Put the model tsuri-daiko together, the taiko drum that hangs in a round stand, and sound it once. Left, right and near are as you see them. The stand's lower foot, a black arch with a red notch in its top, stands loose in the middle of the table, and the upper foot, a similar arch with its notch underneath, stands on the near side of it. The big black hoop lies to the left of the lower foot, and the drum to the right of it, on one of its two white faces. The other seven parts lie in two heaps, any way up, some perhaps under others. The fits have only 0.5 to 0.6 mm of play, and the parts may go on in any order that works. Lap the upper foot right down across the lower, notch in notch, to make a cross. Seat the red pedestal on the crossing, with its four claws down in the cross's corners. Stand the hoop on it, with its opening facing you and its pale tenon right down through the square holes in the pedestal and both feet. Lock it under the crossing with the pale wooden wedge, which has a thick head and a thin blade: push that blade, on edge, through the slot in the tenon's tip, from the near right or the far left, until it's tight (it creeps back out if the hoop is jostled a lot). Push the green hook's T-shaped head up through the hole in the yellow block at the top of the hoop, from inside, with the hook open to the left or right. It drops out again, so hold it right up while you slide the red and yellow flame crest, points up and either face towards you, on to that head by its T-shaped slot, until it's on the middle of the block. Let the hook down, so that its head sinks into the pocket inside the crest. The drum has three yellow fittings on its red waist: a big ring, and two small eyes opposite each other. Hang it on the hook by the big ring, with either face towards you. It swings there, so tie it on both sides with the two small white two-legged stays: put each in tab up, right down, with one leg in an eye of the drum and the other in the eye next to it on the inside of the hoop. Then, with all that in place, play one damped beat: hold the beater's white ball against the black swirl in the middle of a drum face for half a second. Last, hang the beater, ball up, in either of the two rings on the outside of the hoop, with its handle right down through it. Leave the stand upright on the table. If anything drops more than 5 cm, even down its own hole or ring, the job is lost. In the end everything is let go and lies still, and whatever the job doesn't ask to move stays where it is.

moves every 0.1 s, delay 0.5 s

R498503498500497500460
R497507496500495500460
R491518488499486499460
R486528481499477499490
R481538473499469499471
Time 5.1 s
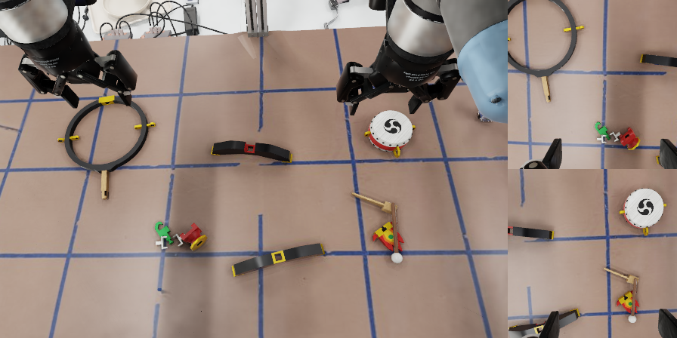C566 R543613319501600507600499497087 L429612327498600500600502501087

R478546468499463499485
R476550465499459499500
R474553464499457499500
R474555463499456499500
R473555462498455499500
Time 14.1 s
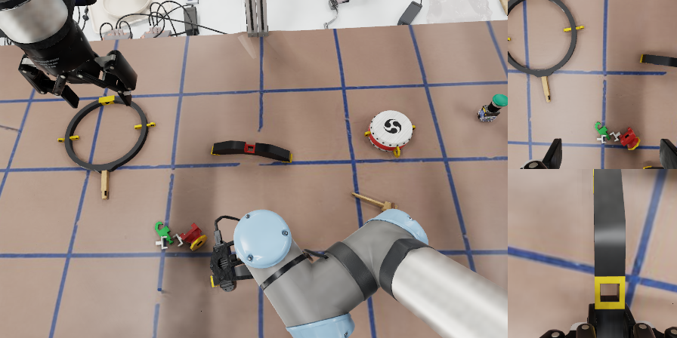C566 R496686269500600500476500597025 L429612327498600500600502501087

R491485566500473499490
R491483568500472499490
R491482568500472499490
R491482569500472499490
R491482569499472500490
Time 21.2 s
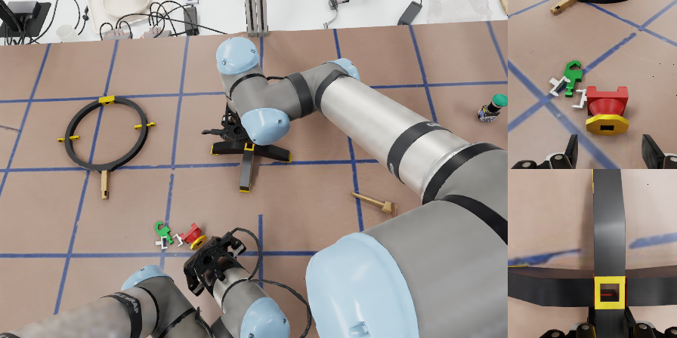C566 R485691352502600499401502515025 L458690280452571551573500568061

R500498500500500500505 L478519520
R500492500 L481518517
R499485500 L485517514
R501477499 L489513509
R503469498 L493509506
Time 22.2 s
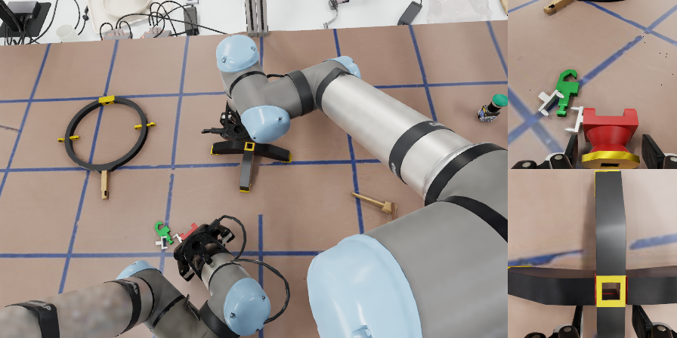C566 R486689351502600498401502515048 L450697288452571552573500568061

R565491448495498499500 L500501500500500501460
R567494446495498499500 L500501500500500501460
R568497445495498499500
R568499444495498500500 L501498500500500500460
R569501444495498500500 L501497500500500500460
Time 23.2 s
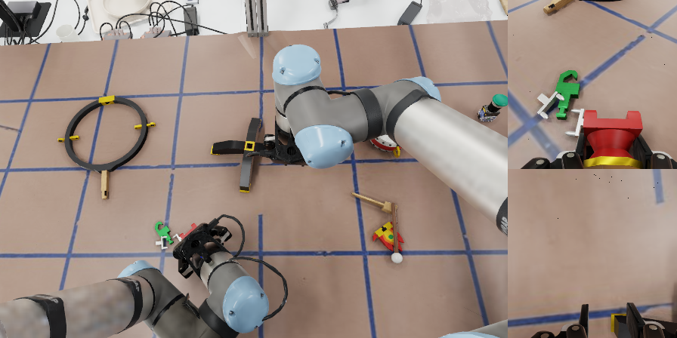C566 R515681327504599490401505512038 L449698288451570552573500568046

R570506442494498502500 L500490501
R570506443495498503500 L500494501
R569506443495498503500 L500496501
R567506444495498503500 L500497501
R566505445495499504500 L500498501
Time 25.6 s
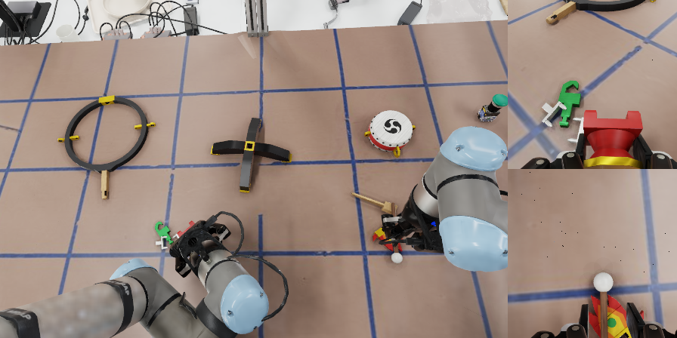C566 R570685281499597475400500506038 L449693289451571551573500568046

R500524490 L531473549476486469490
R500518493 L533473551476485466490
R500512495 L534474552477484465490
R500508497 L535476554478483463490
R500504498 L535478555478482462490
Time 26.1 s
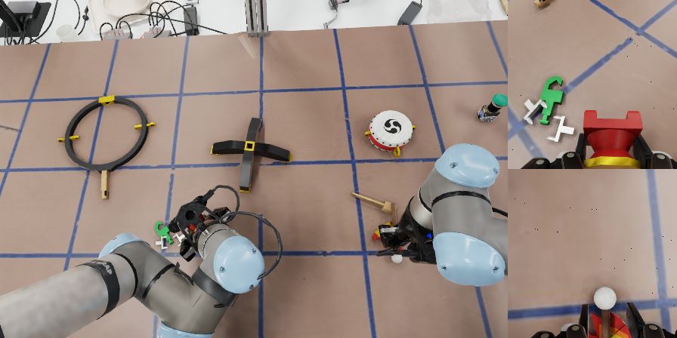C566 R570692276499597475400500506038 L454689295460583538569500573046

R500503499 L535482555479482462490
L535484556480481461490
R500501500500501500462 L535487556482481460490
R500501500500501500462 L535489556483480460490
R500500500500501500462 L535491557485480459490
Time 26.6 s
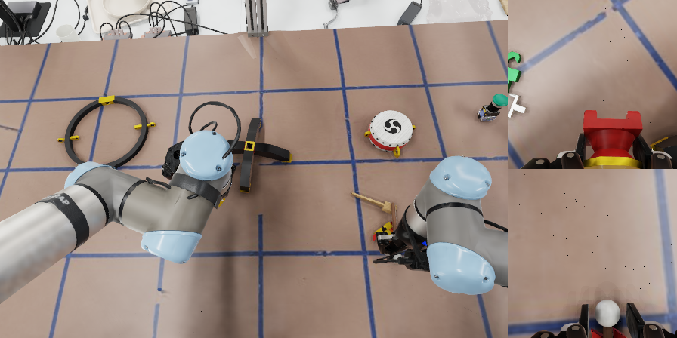C566 R570697274499597475400500506038 L465683310488599510556498583046

L535493557486479459490
R500498500500500500473 L532499553488480462490
R500497500500500500477 L529505549489481465490
R500491500500500500477 L521509537492486473490
R500484501500500500477 L514512527495490481490
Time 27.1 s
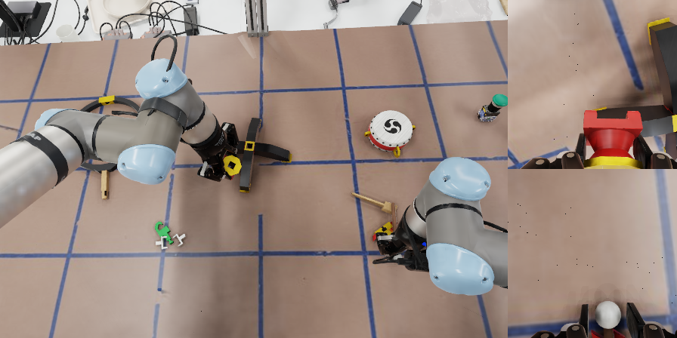C566 R570697274499597475400500506032 L476679326528595490538498593046

R500482501 L508510516497494489490
R500482501 L504507509499497494490
R500486501 L502504505499498497490
R500491501 L501502503
R500494501
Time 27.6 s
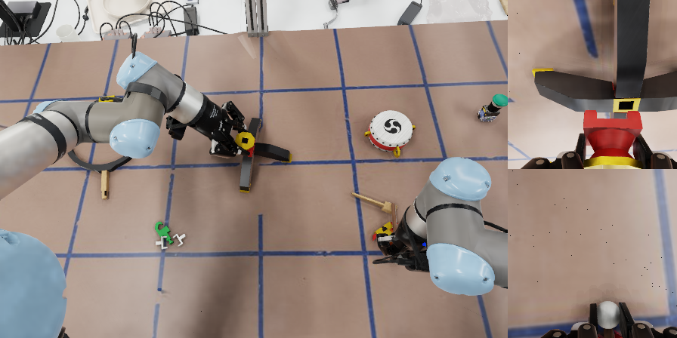C566 R570697274498597475400500507023 L486679341563576488518500598046

R500496501
R500497501
R500498501
hold
hold
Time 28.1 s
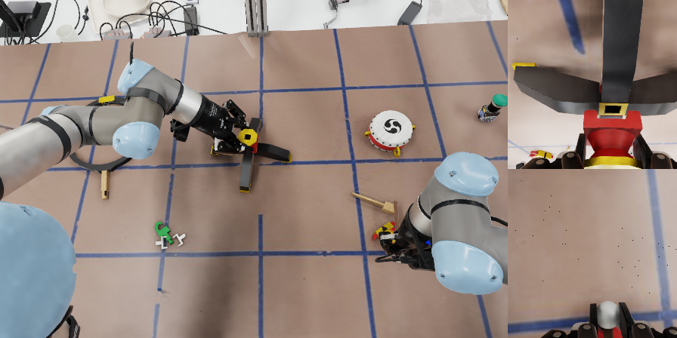C566 R570692274498597475400500507023 L488681344569571489515501599046

hold
hold
hold
L500502500
L500504500
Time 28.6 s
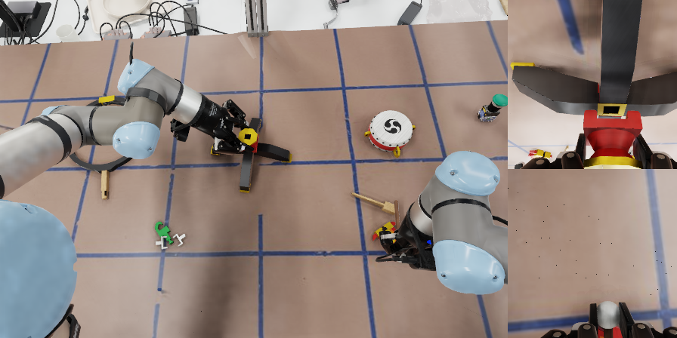C566 R570692274498597475400500507023 L488681344570571489514501599046

L500507501
L501510501500501500490
L501512501
L501512500
L500510500
L500509500
L500506500
L500504499
L500503499
L500502499
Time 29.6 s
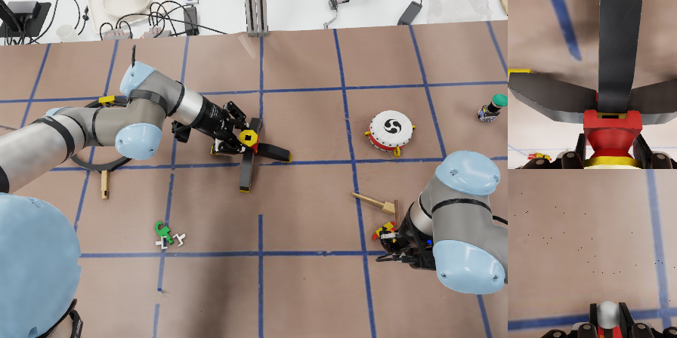C566 R570692274498597475400500507023 L488684344570571489515501599046

hold
hold
hold
hold
hold
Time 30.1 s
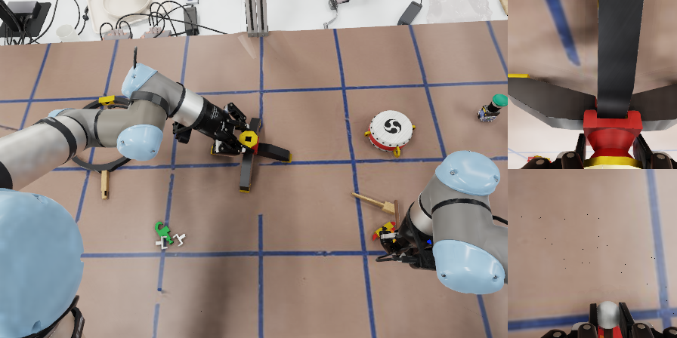C566 R570692274498597475400500507023 L488685345569571489515501599046

hold
R499499501500497500490 L500500500500500500516
R497499502500495500490 L500500500500500500515
R491496506500484499490 L500500500500500500516
R485493510501474499490 L501500500500500500516
R478491514501462498490 L500499500500500500512
R473491516501454498490
R470493518500449497490 L497493501
R468495519500447497490 L494488501
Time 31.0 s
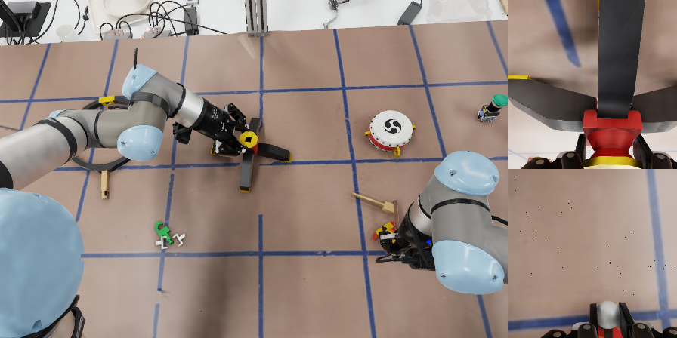C566 R569692274499597475400500505023 L488686344569571489515501599048

R468498519499447496490 L489480502
R468500519499447496490 L485472504
R469502519498448496490 L475473504497496502500
R469504519498449496490 L467476505493493503500
R468505519497448495490 L453485505485485507477
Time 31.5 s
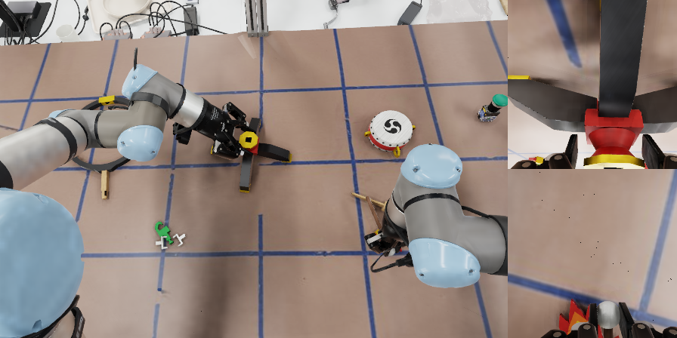C566 R563690278510597477406502467023 L488686344569571488515502599061

R468506520497448494490 L441492505478479509477
R468506520497448494490 L431498505473474512477
R468506520497449493490 L425502505470471513490
R468508519496451493490 L422504504469469514492
R469509518496452493490 L420505504469468514500
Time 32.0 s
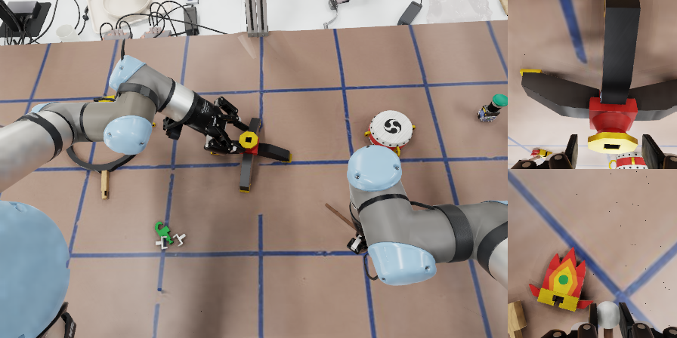C566 R554690283524596485437504422023 L482680345569572488513505599061

R474514515497460494490 L420506504469468514500
R479517513498468495490 L420506504469468514500
R486516509499479496490 L420507504469467514500
R491514506499487497490 L420508504468467514500
R495510503499493498490 L420508504469467514500
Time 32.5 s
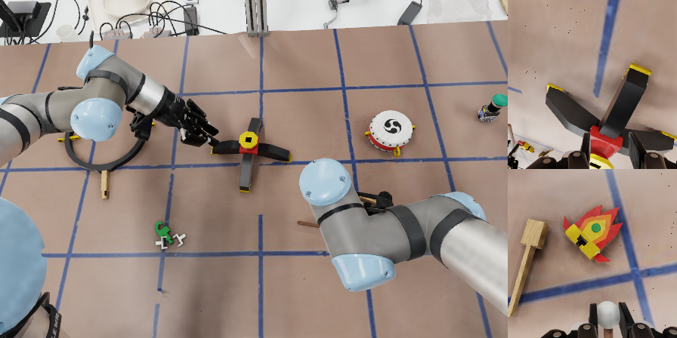C566 R544692289535594498486503401023 L462680346563576485485531594038

R498507501500497499490 L420508504469468515500
R499504501 L420508504469468515500
R499502501 L420508503470468515500
R500501500500499500514 L421508503470468515500
R500500500500499500507 L421508503470469515500
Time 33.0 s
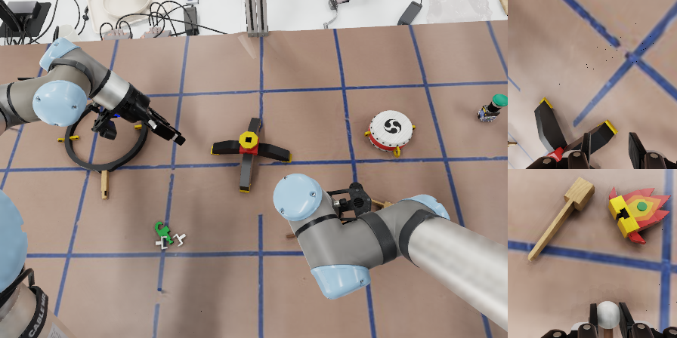C566 R539696293539592507517501401023 L439682348557580480450553568038

R499498499500500500507 L421507503471469515500
R498497499500500500507 L421507503471469515500
R495490499500500500505 L421507503471469515500
R493483499 L422508503471470515500
R493478500500504501500 L422508503471470516500
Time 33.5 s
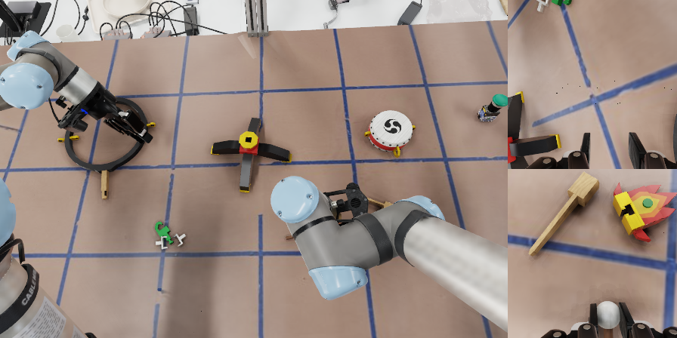C566 R538698293539592508519501402023 L415684349552581472424559528038

R494476500500508502500 L422508503471471516500
R501478500501519505508 L422508503471471516500
R507482501501528508508 L422508503472471516500
R513485502501537509508 L422508503472472516500
R517488503501543510508 L423508503472473516500
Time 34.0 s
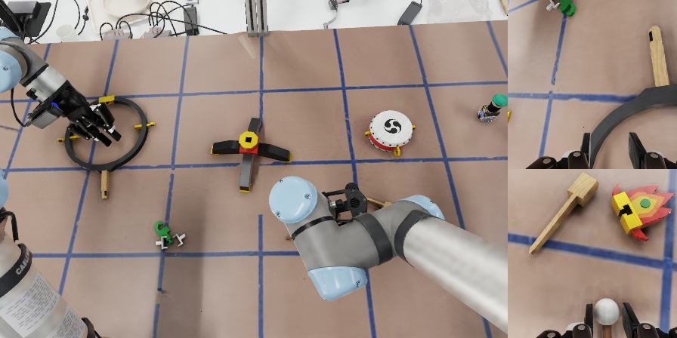C566 R538696292540592508519500402030 L392687350549579464413547485038

R520490504501548511500 L434507502476477514500
R521491504501551511500 L444505502480481512500
R522493505501553510500 L462504501487487509500
R523494505500554510500 L476502501492492506500
R523495505499554509500 L486501500496496503500
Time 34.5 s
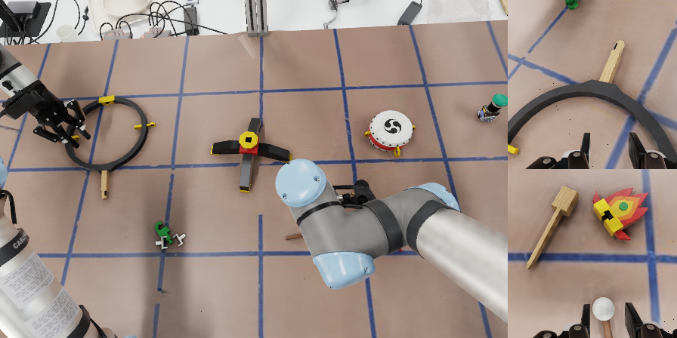C566 R538691292535594500498501400036 L369689352548575455417522448038

R522495505499554509500 L493500500498498502500
R522496505498553508500 L496500500
R521497505498553508500 L497500500
R521498505497553508500
R522499504496553508500
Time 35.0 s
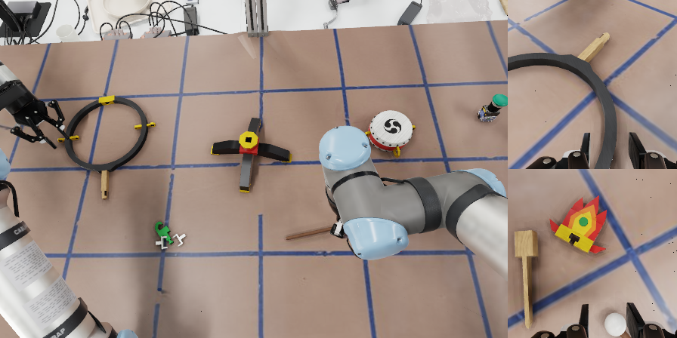C566 R545689293521597486448499415038 L354691353548572450427502432038

R522499504495554508500
R523500504494555508500
R522500505493555508500
R522501505493555508500
R522501505492554508500
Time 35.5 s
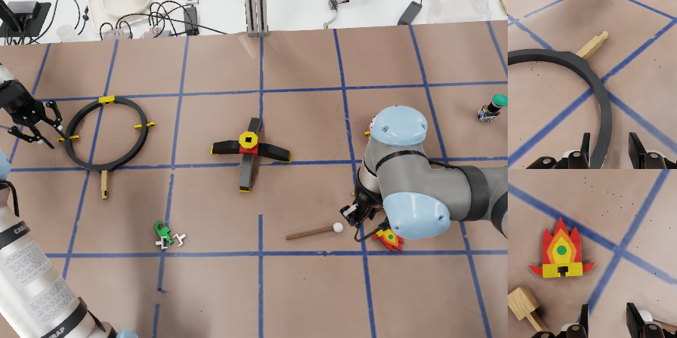C566 R551688294502597478411491455038 L353691353548572450428500431038

R522501505492553508500
R522501505491553508500
R522501505490552509500
R522502506489552510500
R523502506489553511500
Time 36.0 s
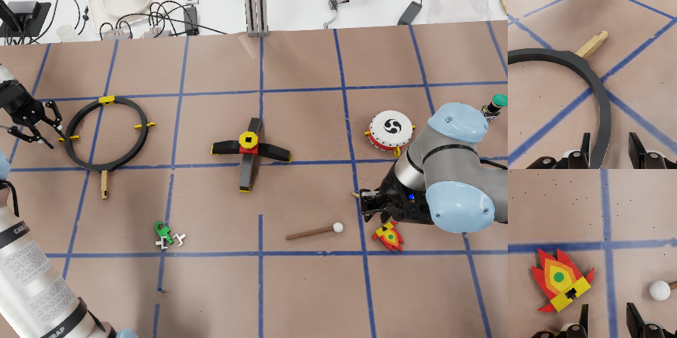C566 R558689295480595477402482511038 L352691353548572450428500431038

R523502507488553512500
R523502507488554512500
R518501505491541509500
R513500504494528507500
R508499502496516504500
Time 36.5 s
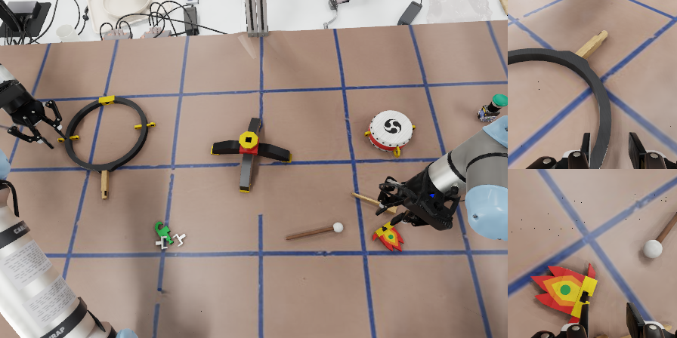C566 R565689297461591484425478562038 L352691353548572450428500431038

R504499501498508502500
R502499501499504501500
hold
hold
hold
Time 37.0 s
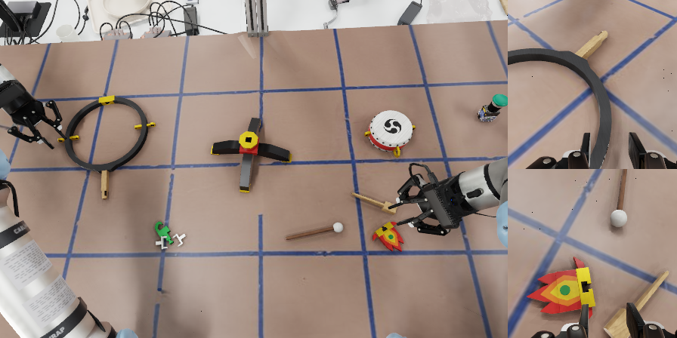C566 R570690298447584497464480591038 L352691353548572450428500431038

hold
hold
hold
R505500501497511503500
R511501503494523507500 L500500501
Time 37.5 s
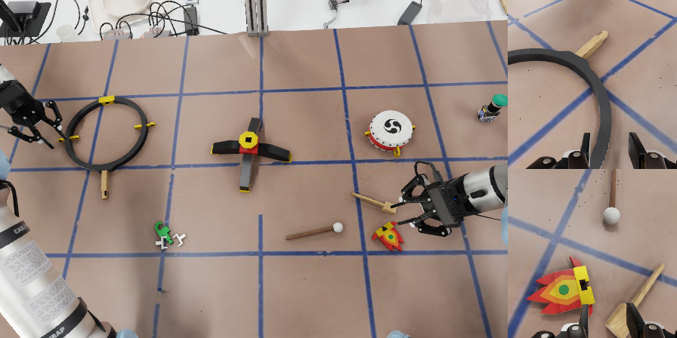C566 R571690298445584499469481593038 L352691353548572450428500431038

R516501504491535511500
R519501505489542513500
R521501506488546516500
R522501506488547517500
R520501505489542516500
R518501505490536514500
R512500503493525510500
R508500502496516507500
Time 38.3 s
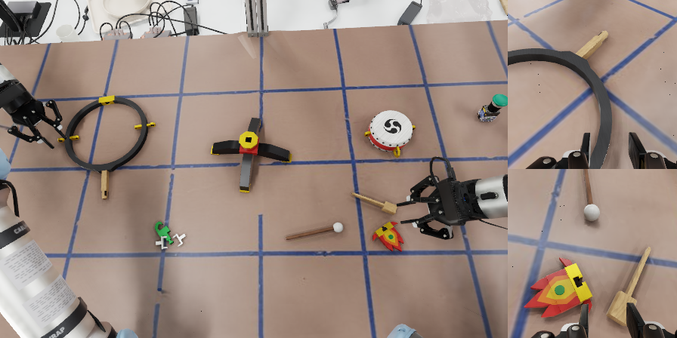C566 R574690299440579508495486599038 L352690353548572450428500431038

R504500501498509504500
R502501500499504502500
hold
hold
hold
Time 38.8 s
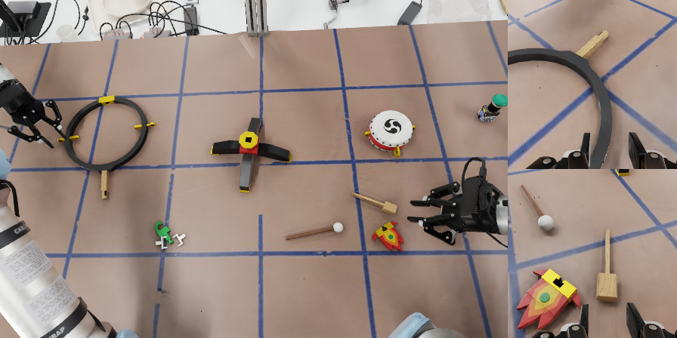C566 R580690300435572526536498593038 L352691353548572450428500431038

hold
hold
hold
hold
R496501502 L503502496
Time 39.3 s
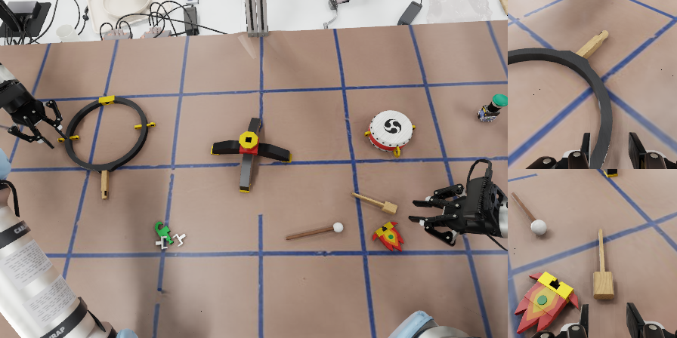C566 R581690300435570529541500591038 L352691353548572450428500431038

R492503504 L506504493
R484508507 L513509486
R476512510500501500500 L519512481500499499500
R474514510 L521515479
R475514510 L522518479
R479514508 L518516482
R483513507 L515515486
R486511506 L510510490
R489510505 L507507494
R491507503 L504503496
